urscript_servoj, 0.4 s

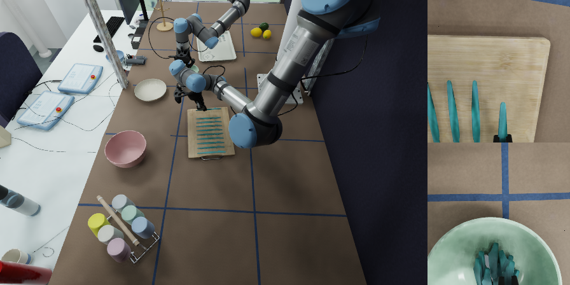R joints 41 -38 64 -80 117 -31, 597 -106 48, 0 0 -100, 100 -1 0, 10. L joints -45 -124 -85 -85 -138 -55, 456 241 62, -37 -5 -93, 14 -99 0, 9. Camera 375 1115 994, 2 -57 -82, -100 -3 0
servoj([0.7188, -0.6581, 1.1252, -1.3887, 2.0453, -0.5426]) # right
rq_move(226) # right
servoj([-0.7779, -2.1664, -1.4768, -1.4792, -2.4155, -0.9659]) # left
rq_move(229) # left

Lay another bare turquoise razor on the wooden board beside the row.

servoj([0.7191, -0.6561, 1.1230, -1.3879, 2.0453, -0.5428]) # right
rq_move(255) # right
servoj([-0.7822, -2.1691, -1.4735, -1.4595, -2.4096, -0.9150]) # left
rq_move(255) # left
